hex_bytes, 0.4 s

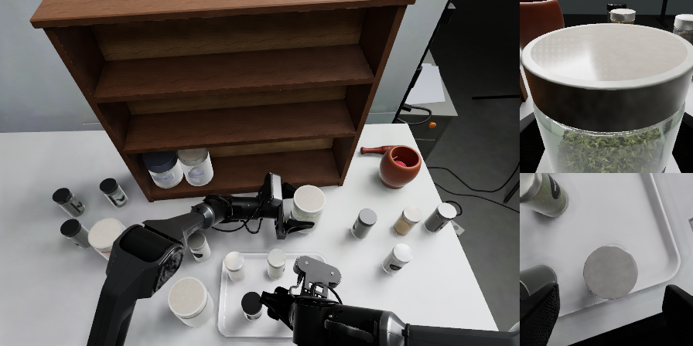R 70 652 134, 3 96 28, 92 8 -37, 73. L 105 707 389, 98 20 2, 2 0 -100, 79. Camera 778, -2 81 58, 100 2 0

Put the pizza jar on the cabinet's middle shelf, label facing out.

8078057FF80080080042087C74D6F9B3580B76E9E6
